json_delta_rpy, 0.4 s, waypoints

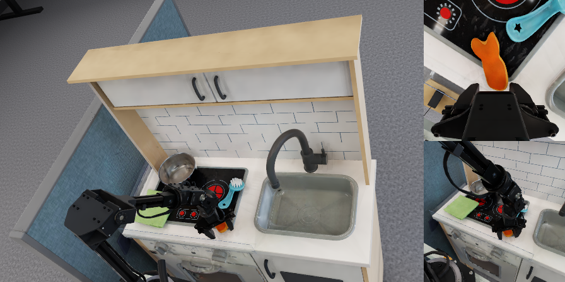R 221 -56 29, 3 1 -100, 63 -78 1, 40. Camera -162 -514 886, 54 48 -70, 34 -88 -34

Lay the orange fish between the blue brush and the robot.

{"arm": {"position": {"x": 2.4, "y": -0.5, "z": 63.5}, "rotation": {"roll": -0.4, "pitch": -0.7, "yaw": 0.1}, "grip": 1.00}}
